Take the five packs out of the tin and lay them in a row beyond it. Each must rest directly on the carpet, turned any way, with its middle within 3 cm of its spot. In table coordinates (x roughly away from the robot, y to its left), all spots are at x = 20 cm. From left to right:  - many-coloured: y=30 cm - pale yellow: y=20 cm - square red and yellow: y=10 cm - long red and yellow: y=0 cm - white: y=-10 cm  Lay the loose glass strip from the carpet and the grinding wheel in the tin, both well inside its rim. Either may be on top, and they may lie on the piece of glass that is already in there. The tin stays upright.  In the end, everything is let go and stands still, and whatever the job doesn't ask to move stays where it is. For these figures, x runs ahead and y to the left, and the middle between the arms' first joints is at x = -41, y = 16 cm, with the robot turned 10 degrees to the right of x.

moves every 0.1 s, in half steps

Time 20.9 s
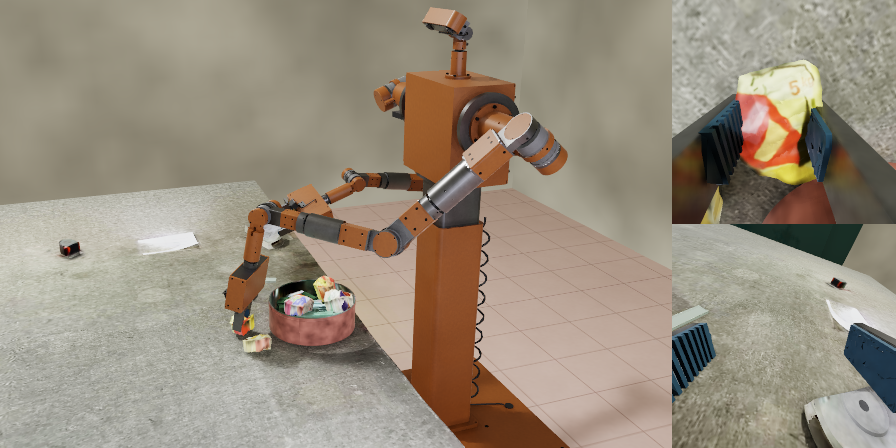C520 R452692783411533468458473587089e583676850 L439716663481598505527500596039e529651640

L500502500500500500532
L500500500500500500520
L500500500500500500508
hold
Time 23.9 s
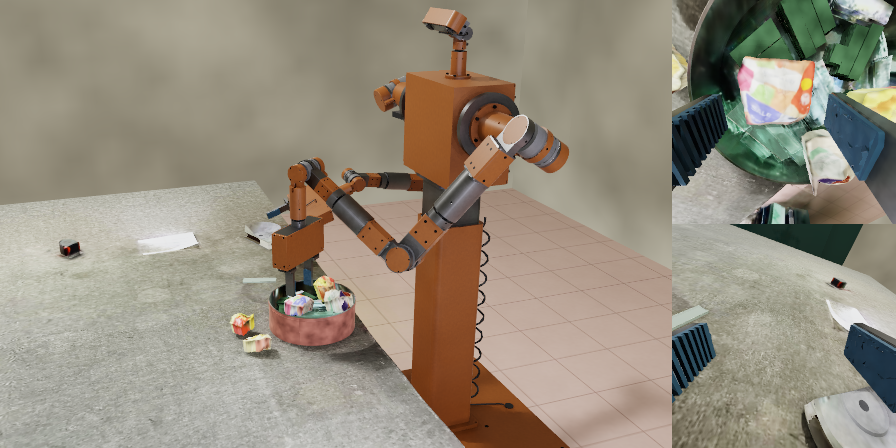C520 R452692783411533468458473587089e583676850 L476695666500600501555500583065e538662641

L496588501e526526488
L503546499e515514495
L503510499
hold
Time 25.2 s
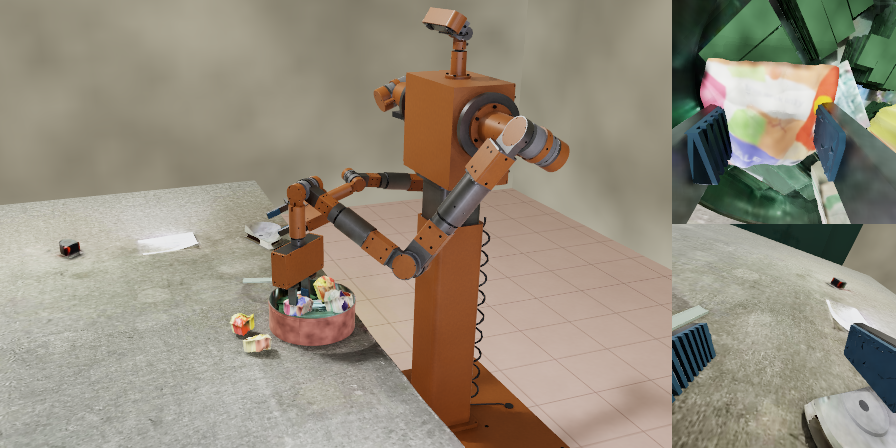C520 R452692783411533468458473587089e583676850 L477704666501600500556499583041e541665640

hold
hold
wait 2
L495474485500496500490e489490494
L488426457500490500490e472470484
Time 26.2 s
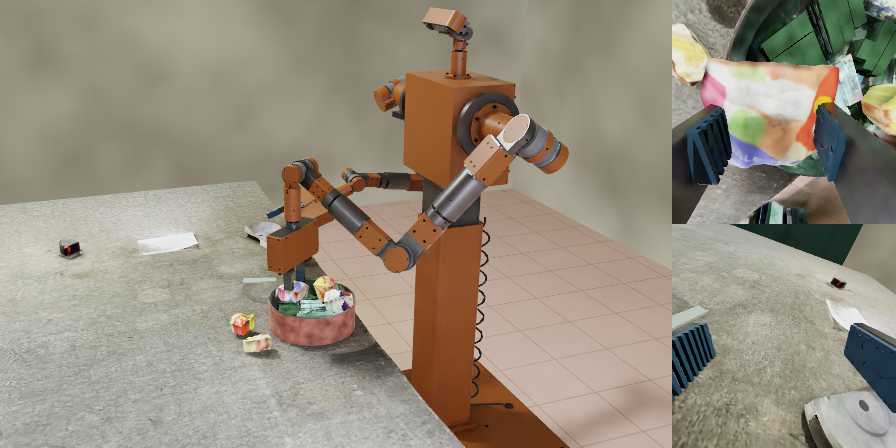C520 R452692783411533468458473587089e583676850 L474691659500600500552499585041e535659636

hold
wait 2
L485502448500490500490e498494470
L460502348500470500490e493478413
L457496321497466501490e493472400
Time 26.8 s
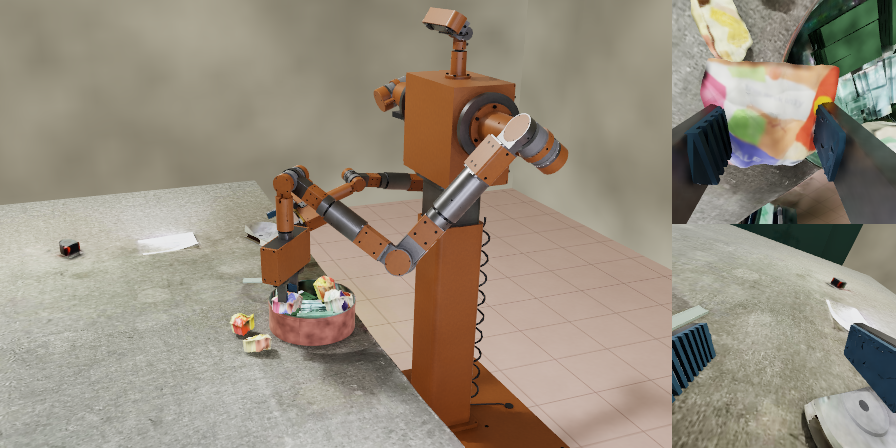C520 R452692783411533468458473587089e583676850 L471692646501600501544498590041e535658629

L478494401497482501490e496482446
L495498479
hold
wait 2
L493528485502496501490e507504492
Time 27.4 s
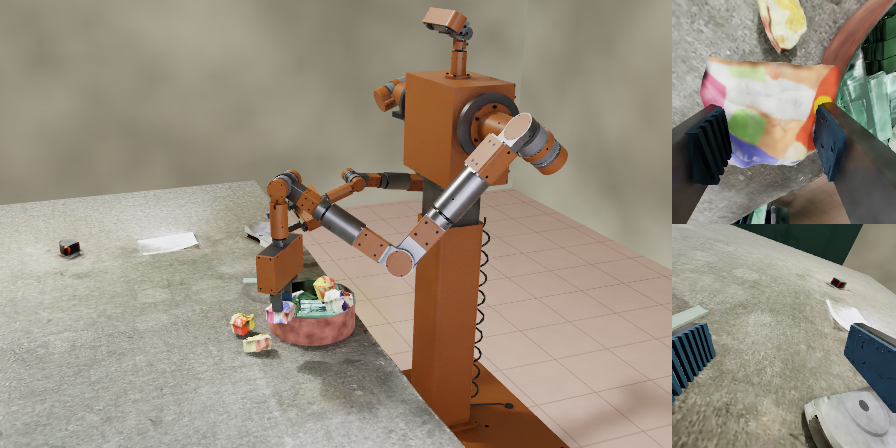C520 R452692783411533468458473587089e583676850 L467692633500600500536500593041e535656621

L480592448502488501490e519516475
L481642415499482497490e530522462
L496622422499486497490e526518469
L503554463e514508486
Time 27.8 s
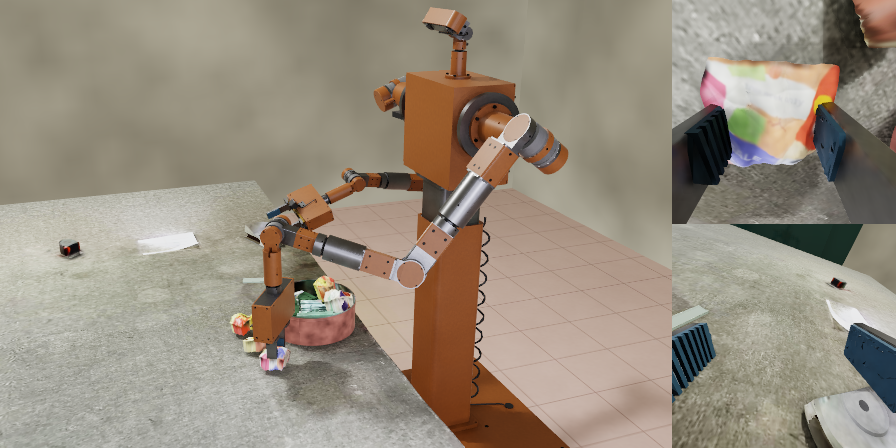C520 R452692783411533468458473587089e583676850 L465715619501600500527499596041e540660616

L505512491
hold
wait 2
L500502500498500499525
L500504500500500500525
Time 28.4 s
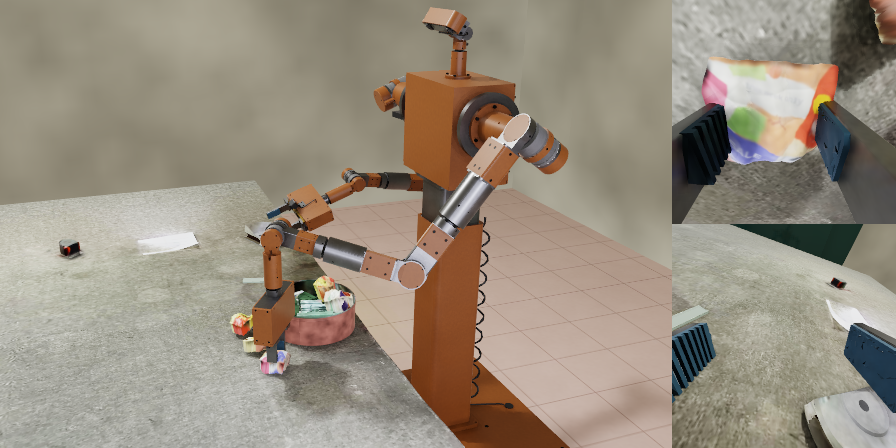C520 R452692783411533468458473587089e583676850 L465716619501600500527500596050e540660616

L500502500500500500521
L501500498500500500509
L500500500
hold
L504494495e501500498
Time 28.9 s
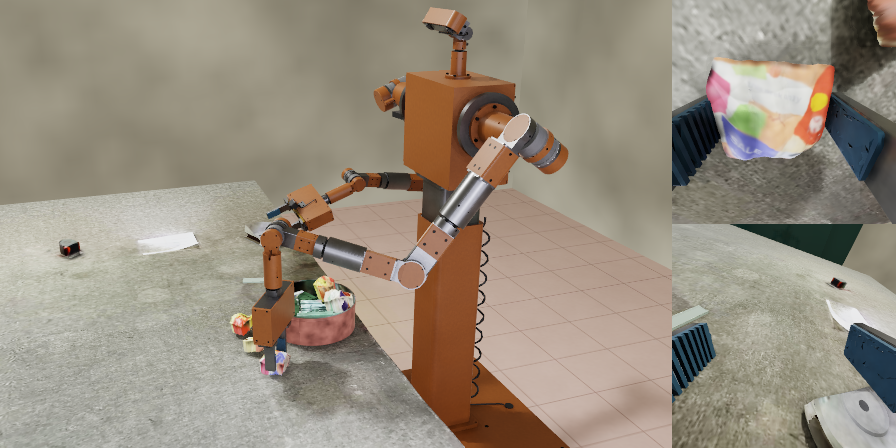C520 R452692783411533468458473587089e583676850 L465715619500600500527500596065e541660615

L518472485e507502487
L533446472503498499500e513504475
L548426460e518504466
L562416452e523506464
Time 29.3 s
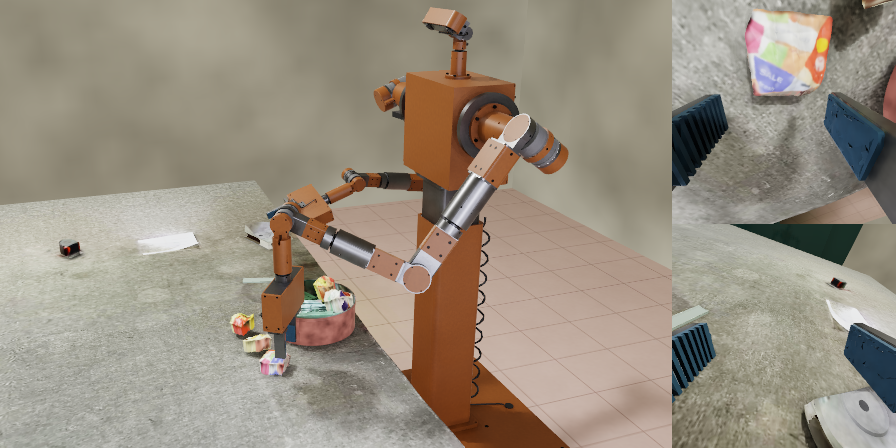C520 R452692783411533468458473587089e583676850 L473702613501600501527498596065e543660611

L569418448e524506462
L568426452e523504464
L556442461497502501500e519502471
L537464475e512502483
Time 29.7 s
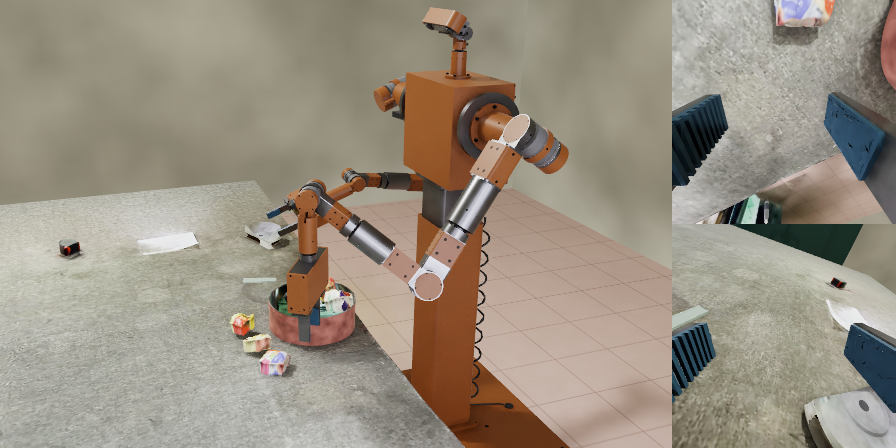C520 R452692783411533468458473587089e583676850 L486688604501600500527499596065e547661604

L514488490e505502493
hold
hold
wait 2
R501500498e498502499
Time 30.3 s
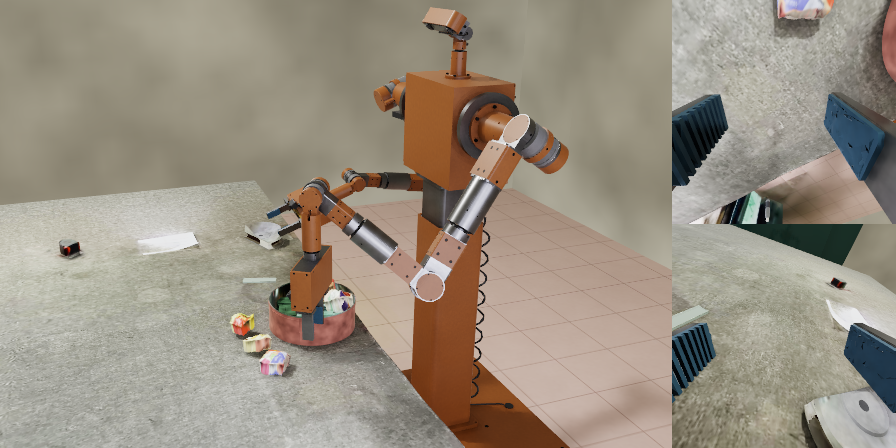C520 R452692783411533468458473587089e583676850 L487688603501600500527500596065e548661604

R500496489501498496500e492508493
R499494474503496492500e481516483
R499486461503496492500e471522475
R501482454503494491500e464526470
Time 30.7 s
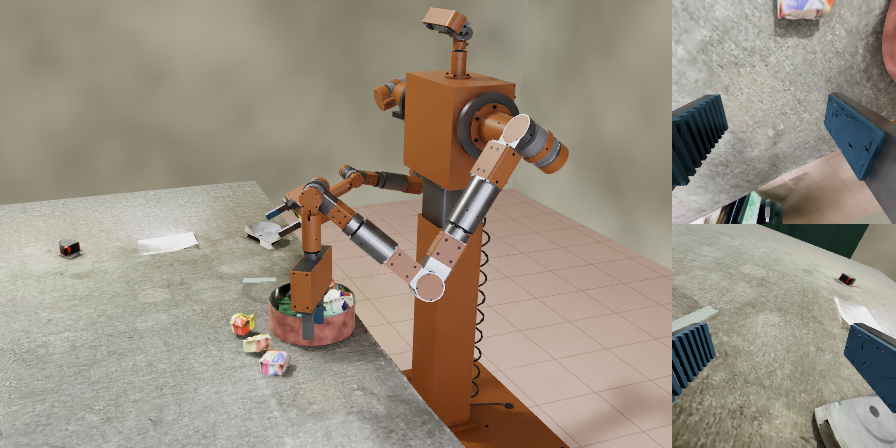C520 R453691777415540466454474585089e578679846 L487688603501600500527500596065e548661604

R507478445504490489500e458528464
R512474441506488489500e453530460
R518470438508488490500e449528459
R523468440508486490500e445526457
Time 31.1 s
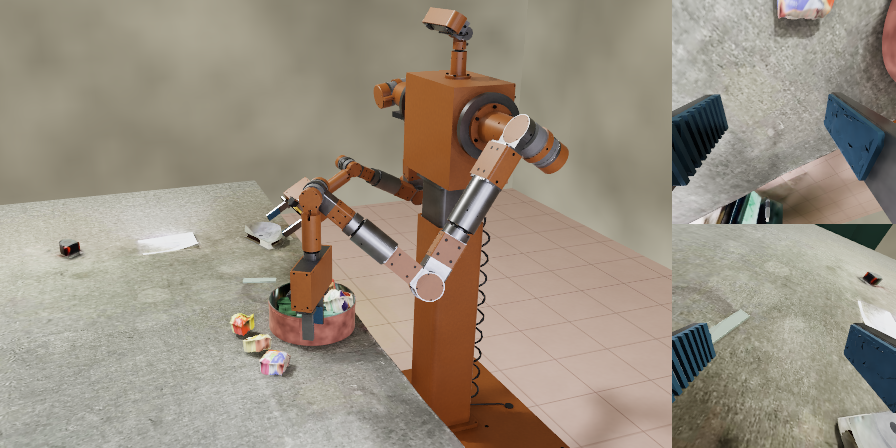C520 R456687765422550462445474579089e568685838 L487688603501600500527500596065e548661604

R528468444507484492500e447522458
R530472451509484493500e452518462
R529474459508484494500e454514462
R525476466506486496500e462510470
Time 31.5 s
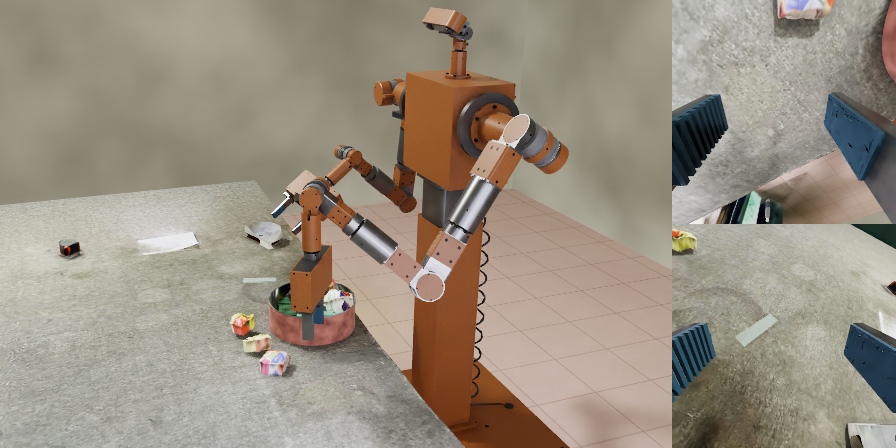C520 R463682756430557457434473570089e559689831 L487688603501600500527500596065e548661604

R521484478505490498500e472508477
R513488488e483504488
R504496495e491502495
hold
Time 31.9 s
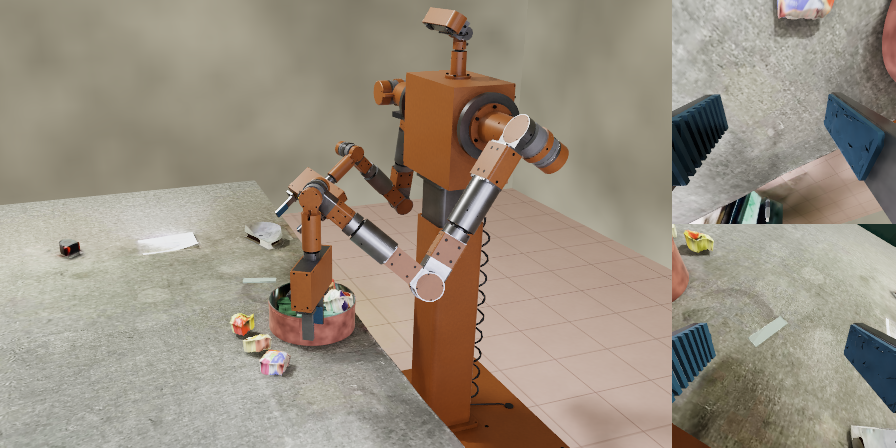C520 R465680753432558455431472567089e555690828 L487688603501600500527500596065e548661604

hold
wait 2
R500510487502498494500e485504482
R502534448502494482500e464510441
R506556392504484470500e439514389
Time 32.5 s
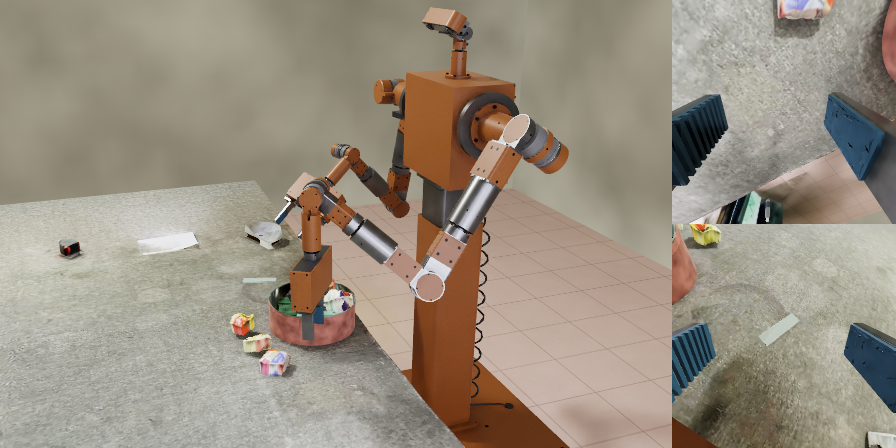C520 R466686746440565454427478564089e550690819 L487688603501600500527500596065e548661604

R524558341508472460500e416504347
R552538306513462456500e400486320
R580508299520452461500e399462312
R596476318525446471500e413442321
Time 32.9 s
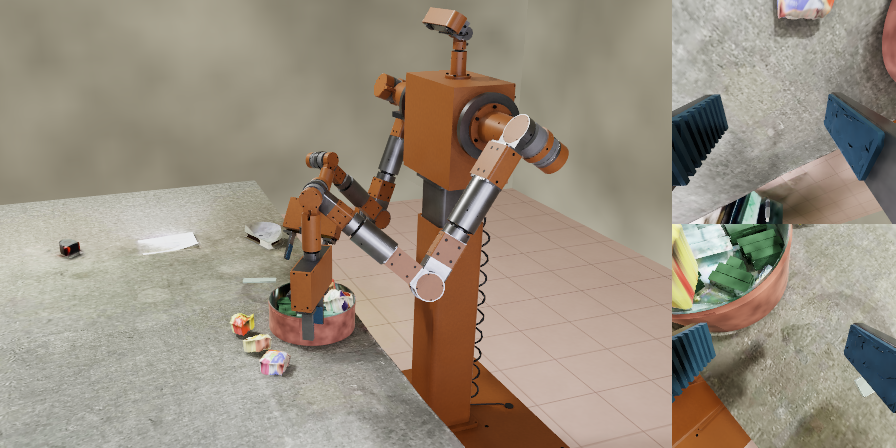C520 R480693708478585452407497537089e532687786 L487688603501600500527500596065e548661604

R597460358528448480500e430432344
R581456403525458490500e451436381
R548468447516474497500e472456429
R518486479506490500500e489482471
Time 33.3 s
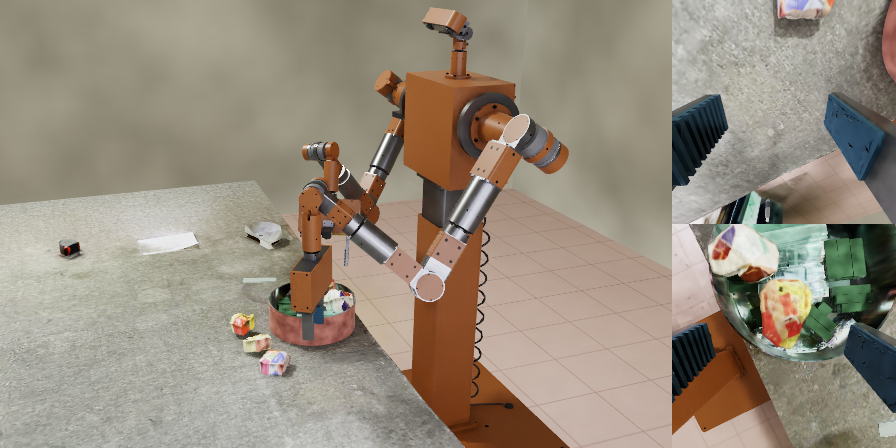C520 R495686691496592462401500512089e523676764 L487688603501600500527500596065e548661604

R504498495
hold
hold
hold
R497512497500500500467
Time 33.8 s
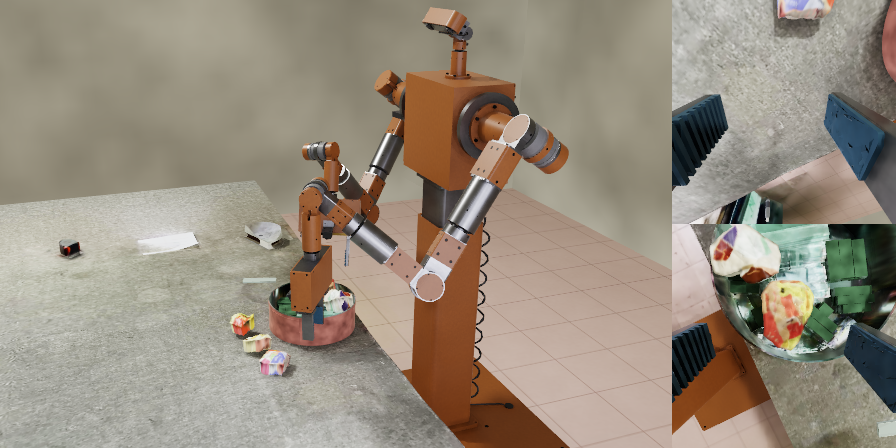C520 R495686690496593462401500512084e523676763 L487688603501600500527500596065e548661604

R494526492500502500467
R495532490500502500477
R497532490501502498489
R497530490
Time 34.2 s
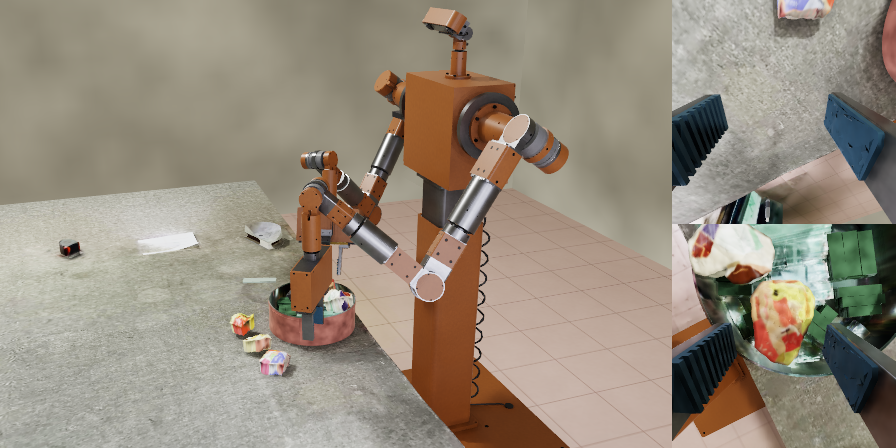C520 R493692688496593462401501514058e525677765 L487688603501600500527500596065e548661604

R497530490
R499518496
R501516496
R501520492
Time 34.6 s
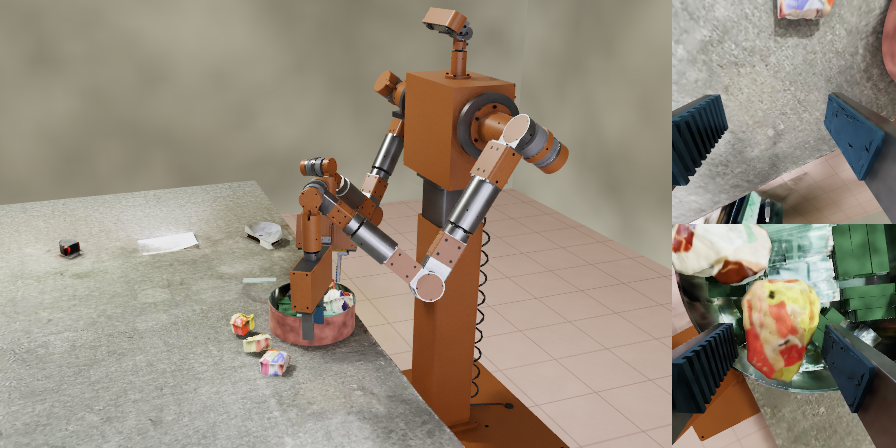C520 R493697686496593462401501514057e526678766 L487688603501600500527500596065e548661604

R500520494
R501510498
R499508497
R499510496
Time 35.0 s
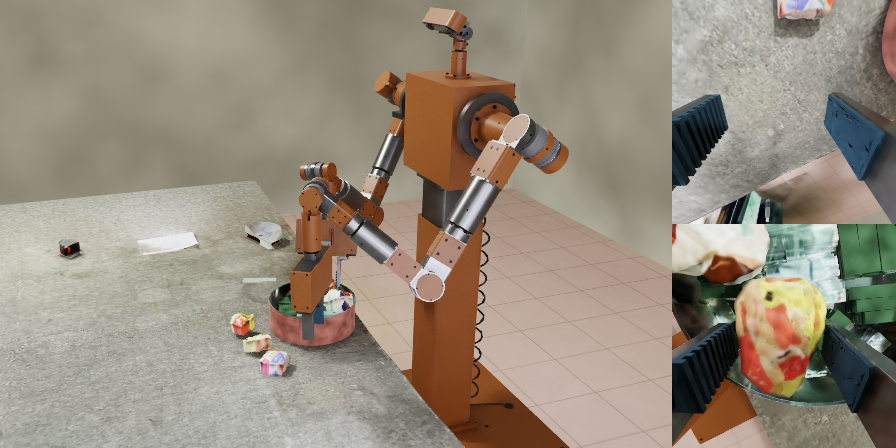C520 R493699685496593462401501514057e527678766 L487688603501600500527500596065e548661604

R501512496
R501510496
R499510497
R499510497
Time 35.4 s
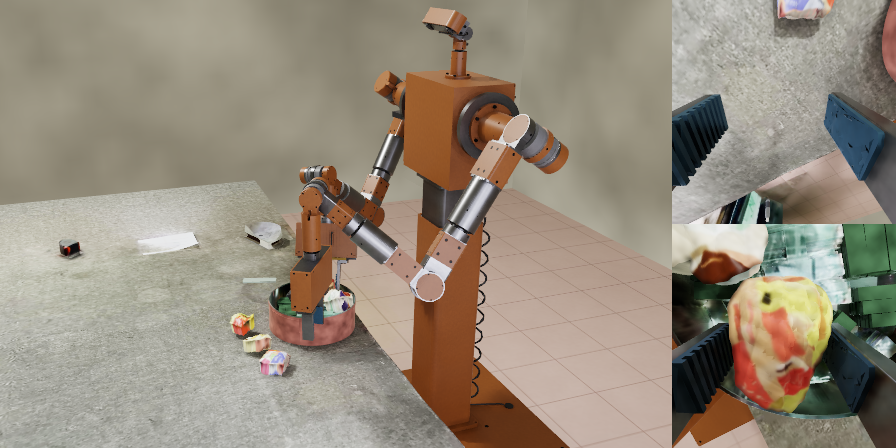C520 R493701685496593462401501514057e527679766 L487688603501600500527500596065e548661604

R501506498
hold
hold
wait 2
R500500500500500500460
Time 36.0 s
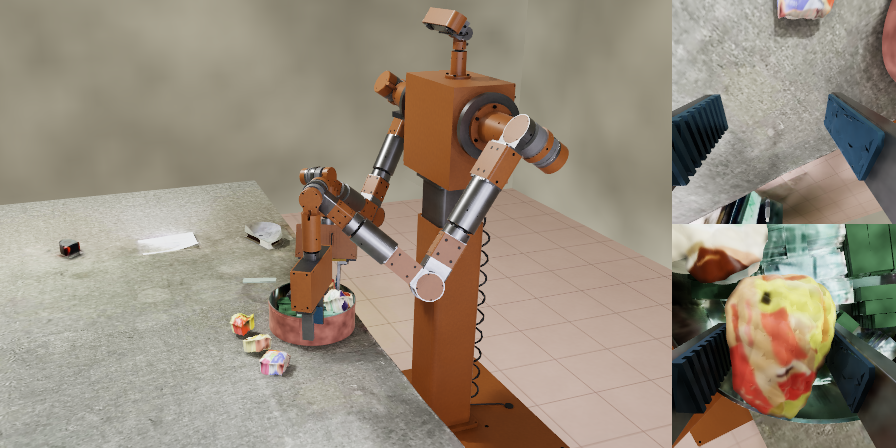C520 R493702685496593462401501514052e528679767 L487688603501600500527500596065e548661604

R500500500499500502460
R500500500500500500460
R500500500500500500465
R498500499500500500470
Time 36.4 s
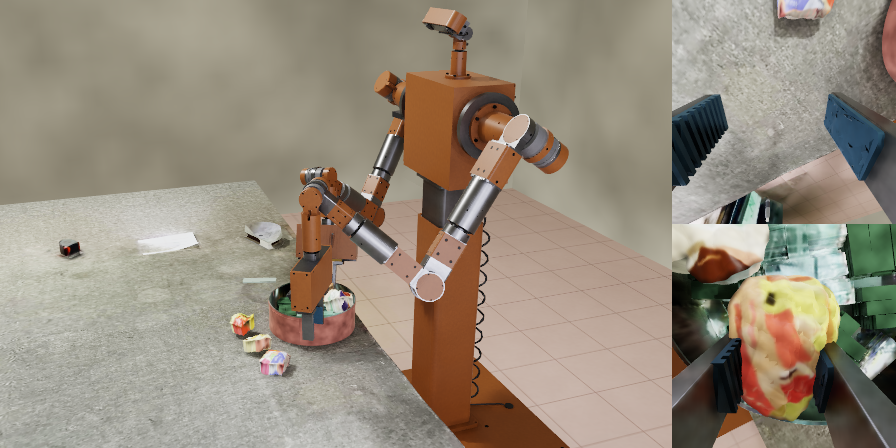C520 R493702684496593462401501514032e527679766 L487688603501600500527500596065e548661604

R500500500500500500470
R500500500500500500470
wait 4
R479478499e478488490
R439434498500504500490e440466472
R431422497e431458467
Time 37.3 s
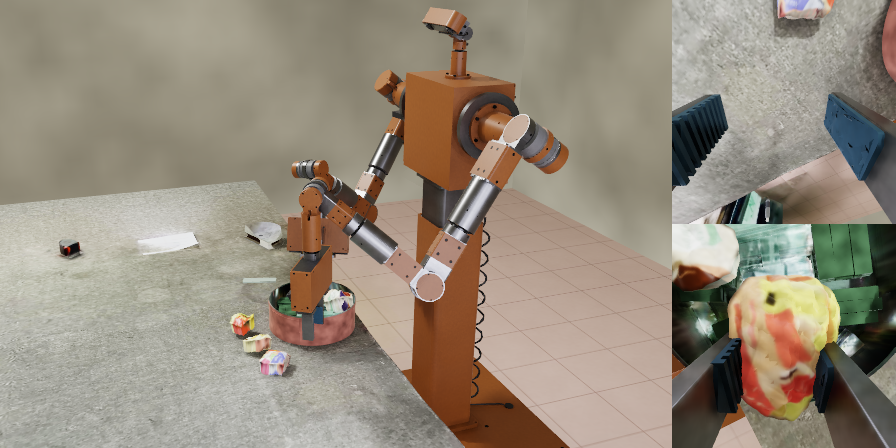C520 R487698686496593465401501514032e522676765 L487688603501600500527500596065e548661604

R461456497e463476485
R492490499
hold
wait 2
R482502498e487494500
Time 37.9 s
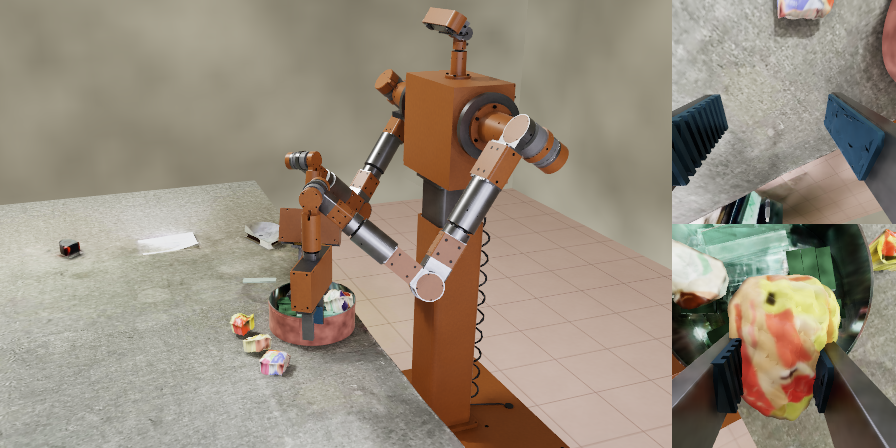C520 R482691685495593463401501516031e515672762 L487688603501600500527500596065e548661604

R432504495502504501490e456480499
R374502491504506501490e420460499
R336492495501508503490e398442500
R332482500499510502490e397434502
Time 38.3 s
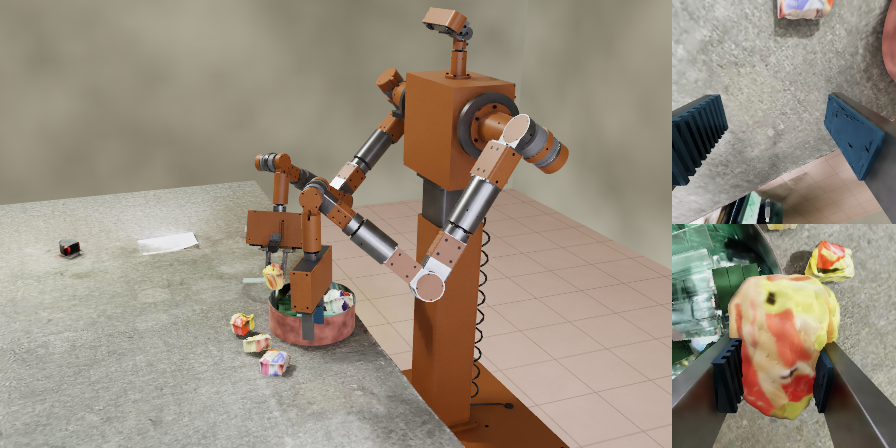C520 R456692683493593465402500520031e502665762 L487688603501600500527500596065e548661604

R356476504498510499490e414436503
R409480506498508499490e444454501
R463490504e478482501
R493498502
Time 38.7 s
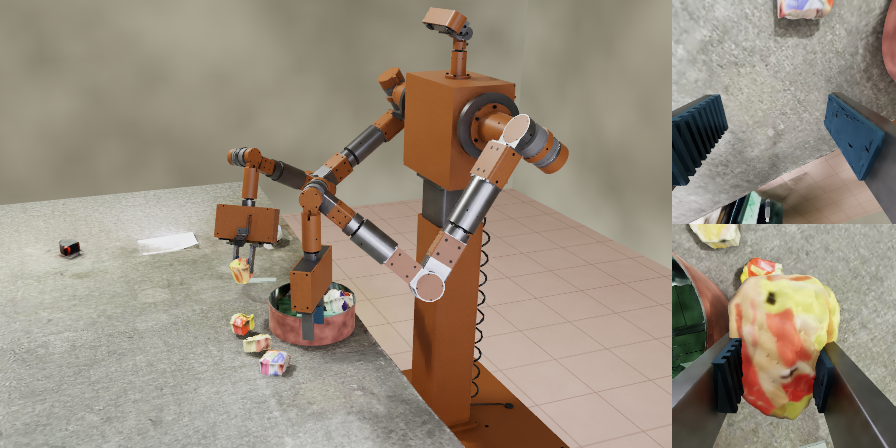C520 R440689684491593464403500524031e491657763 L487688603501600500527500596065e548661604

hold
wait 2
R491514497e497498501
R469550491e494498504
R450590493e491498507
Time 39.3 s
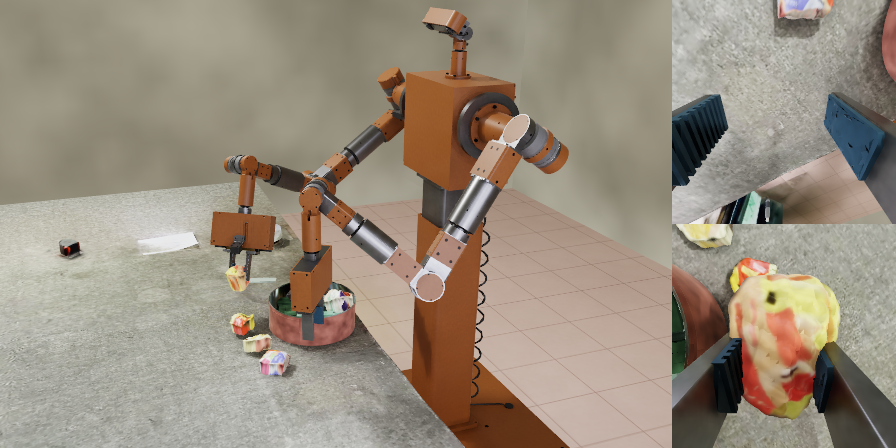C520 R436696682491593463403500524031e491657763 L487688603501600500527500596065e548661604

R442610501501504498490e490498509
R452606509e491498507
R471572509e494500506
R489530507e497500503
